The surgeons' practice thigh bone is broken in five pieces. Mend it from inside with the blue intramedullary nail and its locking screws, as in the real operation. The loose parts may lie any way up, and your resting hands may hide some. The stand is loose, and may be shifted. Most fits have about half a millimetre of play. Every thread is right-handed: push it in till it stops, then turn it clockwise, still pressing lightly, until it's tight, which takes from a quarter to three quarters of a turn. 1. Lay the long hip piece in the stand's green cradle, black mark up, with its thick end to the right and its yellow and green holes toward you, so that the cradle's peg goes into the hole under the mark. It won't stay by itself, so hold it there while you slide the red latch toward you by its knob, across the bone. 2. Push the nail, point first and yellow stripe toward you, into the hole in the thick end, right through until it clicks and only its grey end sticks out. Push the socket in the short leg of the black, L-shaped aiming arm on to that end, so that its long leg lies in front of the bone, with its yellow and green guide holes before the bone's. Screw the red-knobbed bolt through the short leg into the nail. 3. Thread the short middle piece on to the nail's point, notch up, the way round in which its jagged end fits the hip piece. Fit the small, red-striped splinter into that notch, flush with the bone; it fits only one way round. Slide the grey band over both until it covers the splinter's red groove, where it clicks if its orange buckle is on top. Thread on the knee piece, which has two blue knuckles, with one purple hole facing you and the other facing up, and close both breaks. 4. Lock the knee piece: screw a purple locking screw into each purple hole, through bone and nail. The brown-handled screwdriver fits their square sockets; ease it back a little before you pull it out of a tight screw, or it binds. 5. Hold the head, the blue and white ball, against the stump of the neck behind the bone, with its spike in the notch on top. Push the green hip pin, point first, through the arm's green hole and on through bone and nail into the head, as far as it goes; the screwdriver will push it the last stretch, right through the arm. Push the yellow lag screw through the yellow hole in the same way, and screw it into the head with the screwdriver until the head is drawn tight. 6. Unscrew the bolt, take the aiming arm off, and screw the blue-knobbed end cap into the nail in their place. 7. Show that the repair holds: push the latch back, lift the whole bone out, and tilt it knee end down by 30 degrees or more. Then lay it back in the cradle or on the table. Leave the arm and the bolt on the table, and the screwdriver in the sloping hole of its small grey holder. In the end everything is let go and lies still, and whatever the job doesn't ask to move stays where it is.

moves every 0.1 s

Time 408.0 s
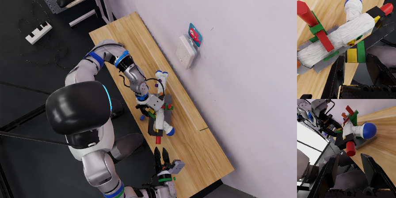C575 R512739262485521597569573495043e483701216 L502740299529585456440481423036e463684348

R497504499
R498504499
R498503499
R499503499
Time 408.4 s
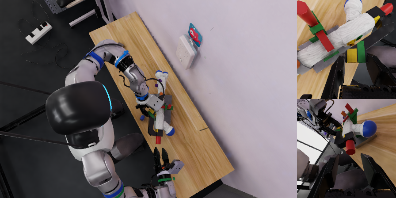C575 R512740261484522596568573495043e483701216 L502740299529585456440481423036e463684348

hold
hold
hold
hold
R499502510498501489500
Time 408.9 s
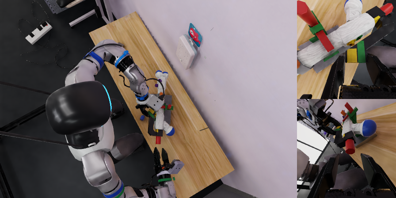C575 R512741261484523596569573494043e482702216 L502740299529585456440481423036e463684348

R497506520496501479500
R498505523497501480500
R502501521500501485500
R502501516500501492500
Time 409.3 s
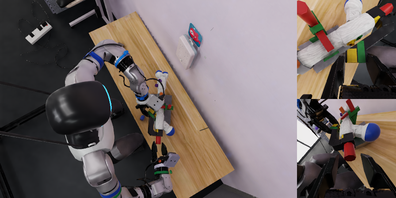C575 R511743268490529595581558491043e479703215 L502740299529585456440481423036e463684348

R500503513500500497500
R499502509
R499501505
R499501501500501500460
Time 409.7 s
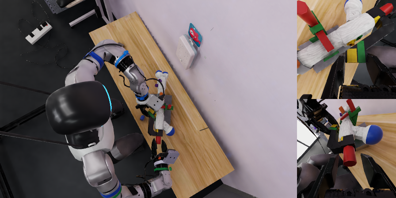C575 R511744270490530595582556491036e479704216 L502740299529585456440481423036e463684348

R499500501501501500460
R499500501501500500472
R500500501500501500478
R500500501500501500478
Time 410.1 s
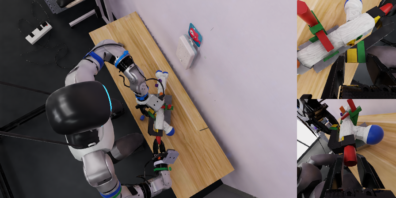C575 R511744271490529595582556492023e478704216 L502740299529585456440481423036e463684348

R500500501500501500478
hold
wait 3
R501501500498500479490
R501502499496500458490
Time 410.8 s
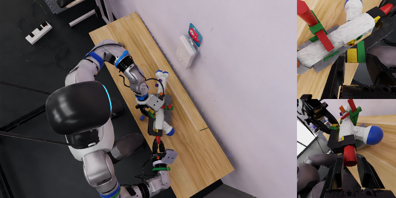C575 R510744271495531595588546490023e476704215 L502740299529585457439481423036e463684348

R503501499494499441490
R504501499493498437490
R504501499493499437490
R504500499493499438490
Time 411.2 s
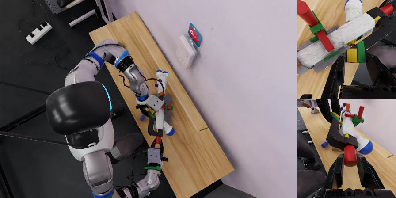C575 R512744270519532593596474489023e468706215 L503740299530585457440482422036e463684348

R503500498493499438490
R502499498493498439490
R500501498492498439490
R501500498492498439490
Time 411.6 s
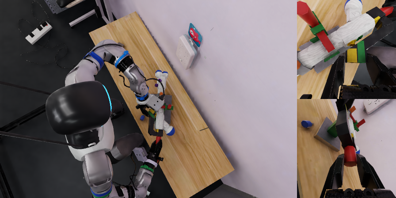C575 R513743270539517591553416493023e465708218 L503740299530585457440482422036e463684348

R500501498491498438490
R501499498491498437490
R500501498490498436490
R500501498490498436490
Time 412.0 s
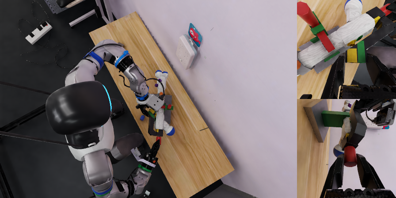C575 R513741270541492591483401499023e466710221 L503740299530585456440481422036e463684348

R500502499492499458490
R500503498494500479490
R501502499497500495490
R502503499
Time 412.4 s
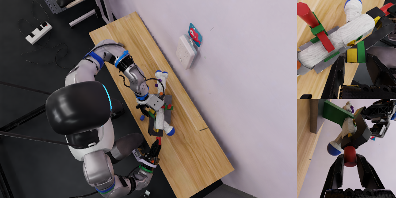C575 R513741270538484591457410503023e468711224 L503740299530585456440481422036e463684348

R502503499
R502503499
R501503499
R501503499
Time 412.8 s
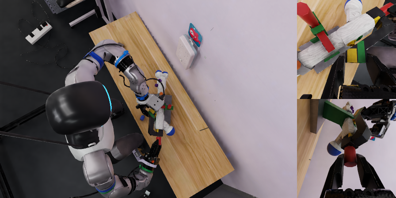C575 R513741270537485591456410503023e469711224 L503740299530585456440481422036e463684348

R501502499
R501502499
R501502499
R501502499
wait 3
R500501496500500505490
R499500493501500510490
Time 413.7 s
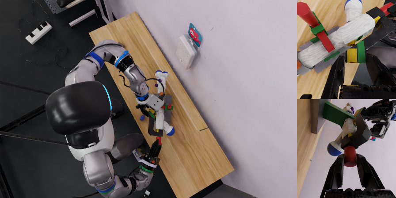C575 R513741270537486592459409503023e469711223 L503740299530585457440481422036e463684348

R500500489502500524490
R500501487502501534490
R501501486503500542490
R500501488504501544490e505483477
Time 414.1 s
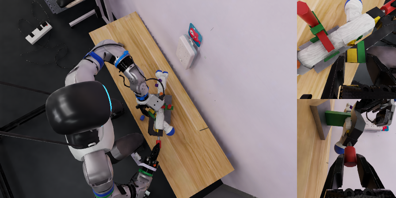C575 R513742266539500592498400501023e468707217 L503740299530585457440482422036e463684348

R501501486504501544490e508483480
R500499486505502544490
R495494497509501530490 L502500501
R497492499507501514490
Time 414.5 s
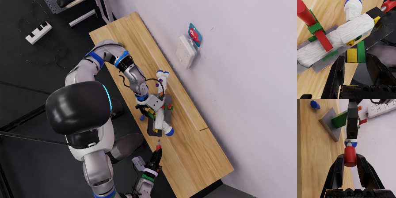C575 R513744261537518591540408502022e471703212 L502740299529585456439481423036e463684348

R500493501505501503490
R499495500504501501490
R500495500503501500490
R500495500503501499490
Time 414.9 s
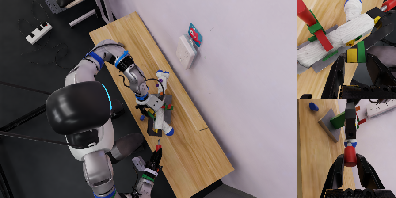C575 R513744261537517591542409500022e471703212 L502740299529585456439481423036e463684348

R500495500503501499490
R500497500
hold
hold
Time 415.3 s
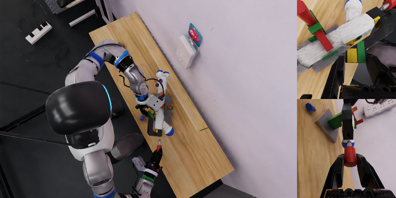C575 R514743261538515591541409498022e471703212 L502740299529585456439481423036e463684348

hold
hold
R516505489503508514490
R534509477507516527490
R545512474511523536490
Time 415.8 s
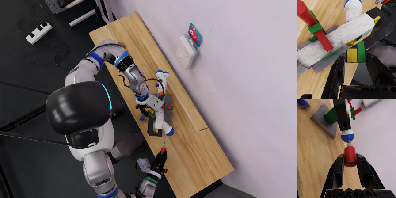C575 R521745257544519588556418490022e476704215 L502740299529585456439481423036e463684348

R544514476512526539490
R537518489514524539490
R522509495508518525490
R520509501507518525490e472506491
